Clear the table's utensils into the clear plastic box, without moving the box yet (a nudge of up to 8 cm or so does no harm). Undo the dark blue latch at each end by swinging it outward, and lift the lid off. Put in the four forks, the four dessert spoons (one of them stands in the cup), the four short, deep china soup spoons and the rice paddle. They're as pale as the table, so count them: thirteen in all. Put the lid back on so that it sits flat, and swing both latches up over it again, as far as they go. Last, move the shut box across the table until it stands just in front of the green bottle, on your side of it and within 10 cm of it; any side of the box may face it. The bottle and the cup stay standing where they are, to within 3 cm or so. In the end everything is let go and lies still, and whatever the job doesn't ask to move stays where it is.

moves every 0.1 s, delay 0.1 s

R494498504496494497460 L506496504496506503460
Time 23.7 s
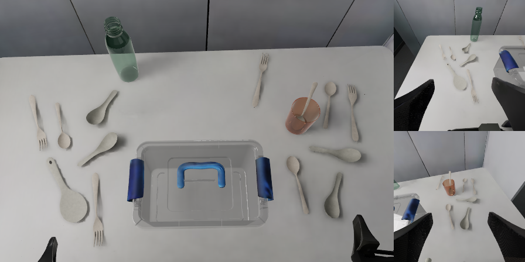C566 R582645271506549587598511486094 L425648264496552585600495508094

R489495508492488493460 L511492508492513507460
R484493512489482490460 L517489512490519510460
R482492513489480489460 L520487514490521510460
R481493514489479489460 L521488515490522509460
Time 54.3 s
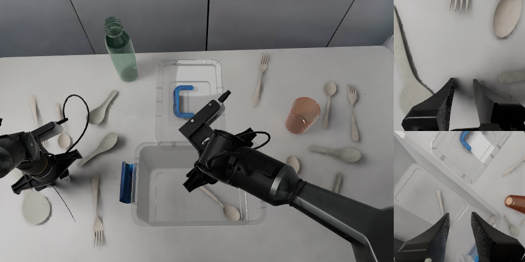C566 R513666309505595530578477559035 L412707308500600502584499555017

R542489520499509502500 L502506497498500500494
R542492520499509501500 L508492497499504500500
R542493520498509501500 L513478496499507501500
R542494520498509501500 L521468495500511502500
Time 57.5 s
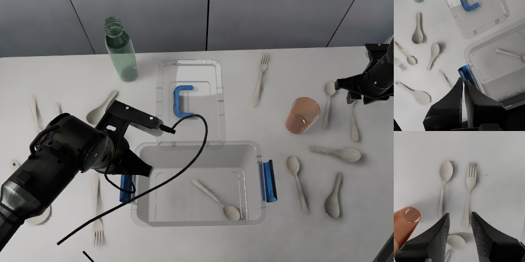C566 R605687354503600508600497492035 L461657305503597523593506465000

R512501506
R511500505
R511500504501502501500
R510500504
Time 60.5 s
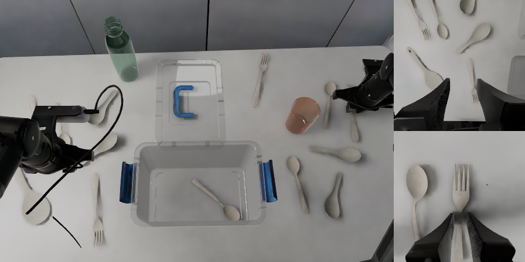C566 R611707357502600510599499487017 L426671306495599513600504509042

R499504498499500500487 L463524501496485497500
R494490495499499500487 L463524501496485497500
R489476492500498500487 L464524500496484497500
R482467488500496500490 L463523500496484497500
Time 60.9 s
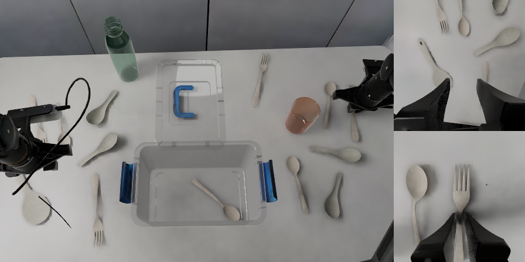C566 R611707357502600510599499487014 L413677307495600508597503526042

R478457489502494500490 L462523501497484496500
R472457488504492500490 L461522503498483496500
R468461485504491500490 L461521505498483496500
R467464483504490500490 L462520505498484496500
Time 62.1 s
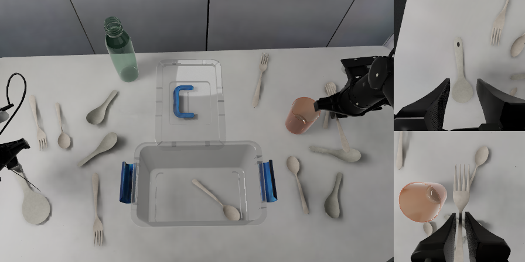C566 R586681341499599515600500509014 L389688307500600500583500555042

R473473486503492501490 L501503501
R473473486503492501490 L500502500
R472471484503491501490
R469468481503490501490
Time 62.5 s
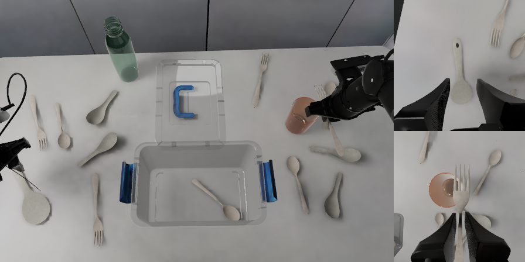C566 R578674337496598518598501518014 L389689308500600501583499556042

R474473485503492501490
R477475486503493501490
R479477487502494501490
R480478487502494501490
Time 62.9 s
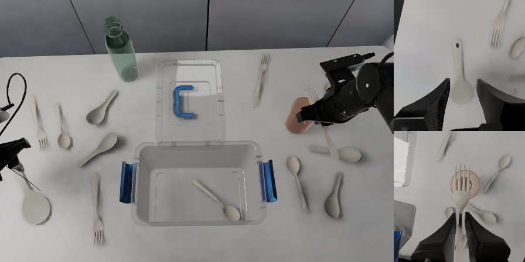C566 R570668332494598520597501526014 L389689308500600501583499556042

R482480488502495501490
R485481491502496501490
R487484492502497501490
R489485493502497500490
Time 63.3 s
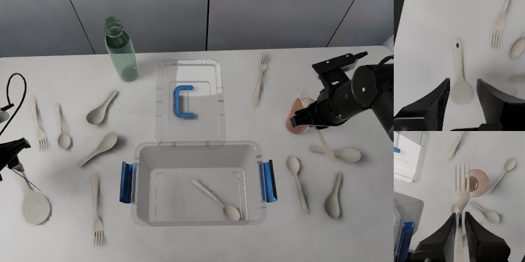C566 R565664329492598520595501531014 L389689308500600501583499556042

R490485494502498500490
R491485494502498500490
R494487496
R495487497503498501490
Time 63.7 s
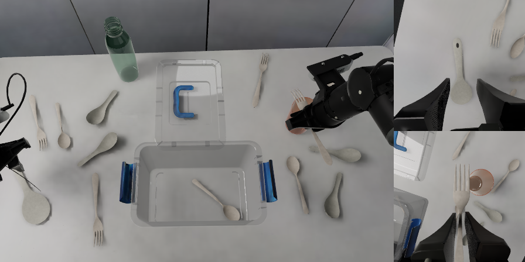C566 R562662327492598520595502532014 L389689308500600501583499556042

R495487497503498501490
R495488497502498500490
R496489498
R497490498
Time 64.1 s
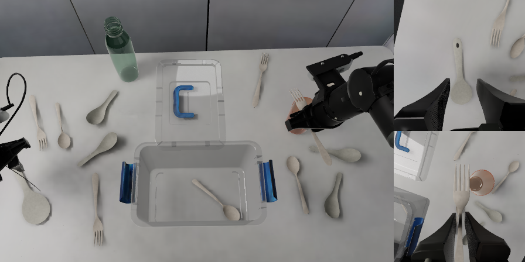C566 R561661327491598520594501533014 L389689308500600501583499556042

R498490499
R498490500
R498490501
R498491501
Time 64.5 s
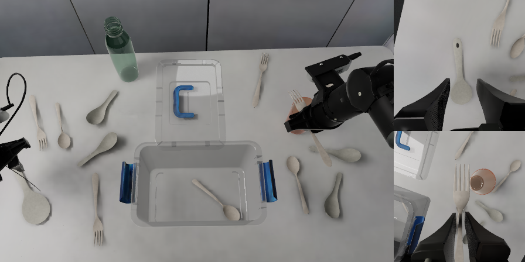C566 R561661326491598520594502534014 L389689308500600501583499556042

R499493501
R500496500
hold
hold
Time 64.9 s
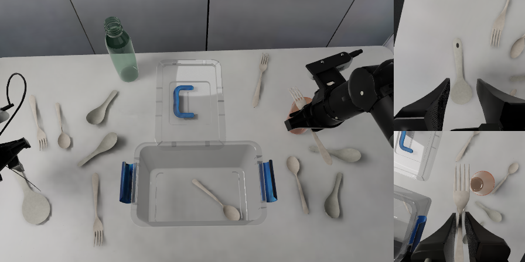C566 R560659326491597521594501534014 L389689308500600501583499556042

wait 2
R491500496501492500490 L500514499
R482499492502484499490 L500528498
R475499489502477499490 L500539497
R472501486501474499490 L499542498
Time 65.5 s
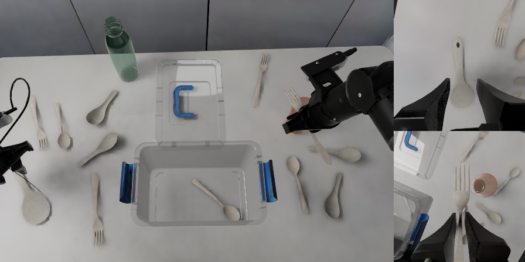C566 R557658326490597522590500543014 L389694307500600500583500556042

R470503484501474500490 L499538500
R469503482501474500490 L499535502
R469504482501474500490 L499521502
R470503483501474500490 L499510502
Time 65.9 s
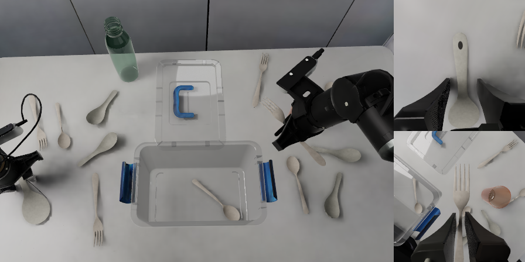C566 R547657321484597521574498567014 L389706306501600500582500557042

R472503484501474500490 L500505501
R474503485501474500490 L500505500
R475504485501474500490 L500505500500500500460
R476504484501474500490 L500505500500500500460
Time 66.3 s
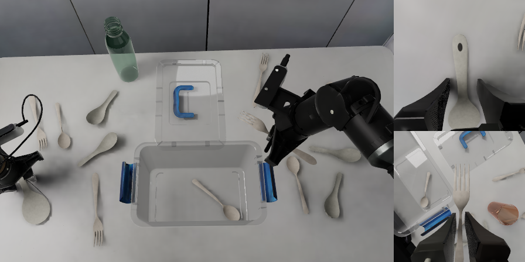C566 R538657317479596518552496585014 L389707307500600501582499557035

R475504484500474501490 L502505500499500500473
R475505484500475501490 L503503499499501500484
R474505484500475501490 L509489498499503500484
R473505485501474501490 L514476498500505500484
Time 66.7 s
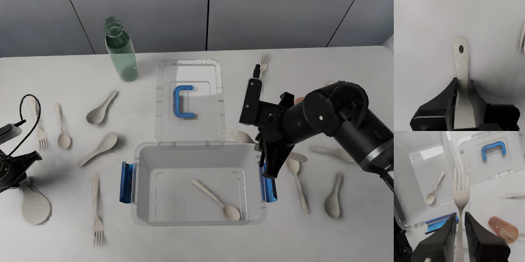C566 R530657312474596513527494596014 L388707307500600502582499557017

R472505484501474501490 L522466498500509501490
R472505484501474501490 L526460498500511502490
R471505484501474502490 L531463497500514502490
R471505484502474502490 L534467495500515503490
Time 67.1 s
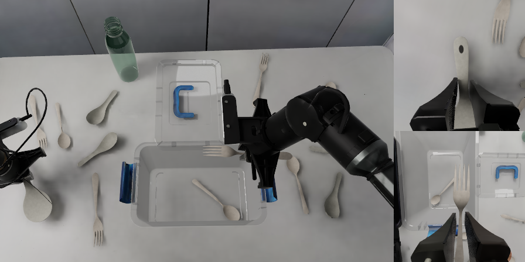C566 R521657308470595508499491600014 L394698308499600504586499551017

R472506484502474502490 L536470495501516503490
R473506484502474502490 L536470495501516503490
R475508486502474502490 L535470495502516503490
R476510486502474502490 L535470495502516503490
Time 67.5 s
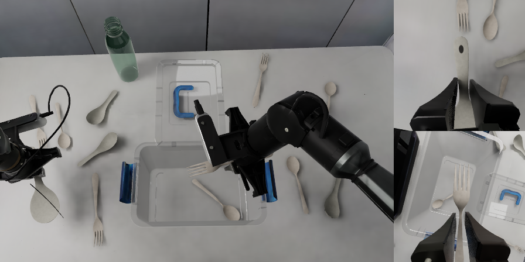C566 R513657302467594502471487595014 L406689307497600507593500536017

R478512487501474502490 L535470495501516503490
R479514488501474502490 L536470495501516503490
R478522487498477500490 L535469495502516503490
R477531486495479498490 L535467498503516503490
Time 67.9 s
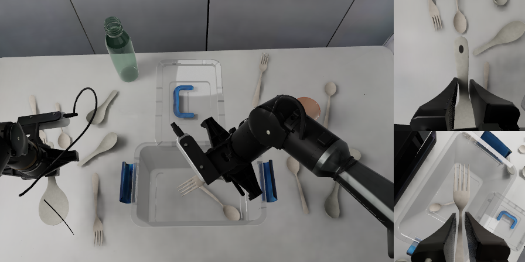C566 R506660298465594495445484582014 L418681306496600509598502519017

R480539488494487498490 L535466499504516503490
R485543490495493498490 L535466498504516502490
R491545494497497500490 L535465498504515502490
R495548496 L535465498504515502490
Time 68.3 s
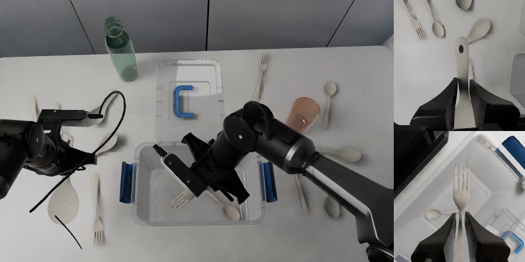C566 R500671295469594487434488574014 L430673306497599513600503501017

R497548498 L533466498504515502490
R498544498 L529470497504513502490
R499536498 L523474497504511502490
R499530497 L515480498504508501490
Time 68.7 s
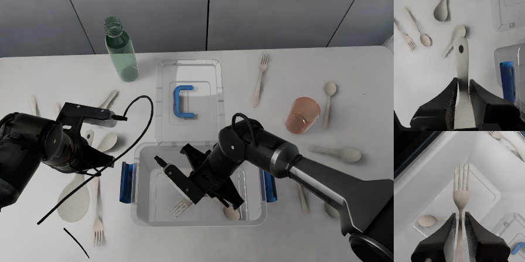C566 R499684295469594486433489573014 L441665306498599516599504486017

R500526497 L509483499503505501490
R500524497 L506486499503504501490
R501521497 L505487499502503501490
R501519496 L504488498502503501490
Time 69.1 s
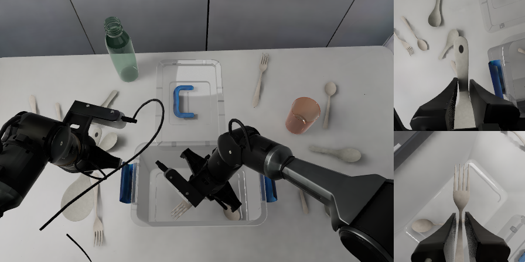C566 R499690295468594486433488573014 L444663306499598518598505481017

R501517496 L503488499502503501490
R502517496 L503488499502502501490
R502514496 L502489499502502501490
R502513496 L501490499
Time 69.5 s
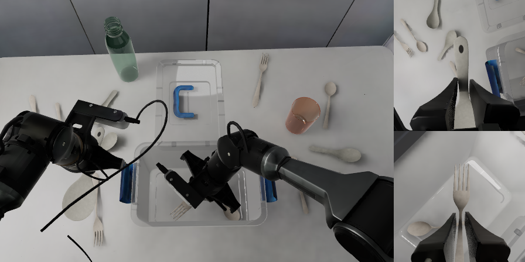C566 R499694295468594486433488573014 L446662305499598518598505479017

R502513496 L500491499
R502512496 L500490499
R502511496 L499490499
R502509496 L499492499
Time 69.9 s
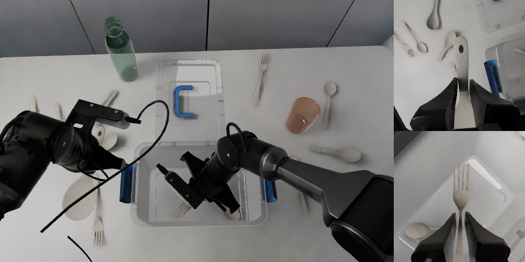C566 R499695295468594486433488573014 L446661305499598519597505478017

R502508496 L499496499
R503508495
R503508495
R502506496
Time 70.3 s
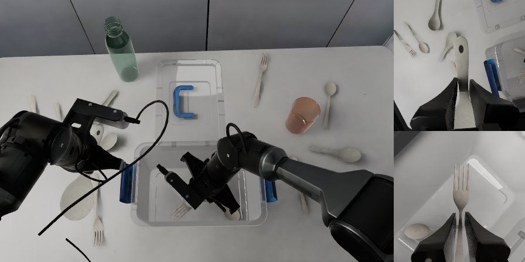C566 R499696295468594486433488573014 L446659305498598520597506478017

R501503498
hold
hold
hold
R500500500500500499516
